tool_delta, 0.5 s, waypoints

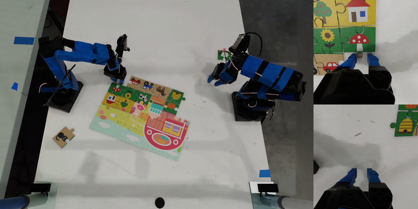R 197 578 317, -17 98 12, -92 -20 35, 17. L -142 622 343, 0 100 0, -93 0 37, 18. Camera 636, 1 93 37, 100 -1 0

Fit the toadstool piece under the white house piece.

R500500500500500500499 L506498488495504503499
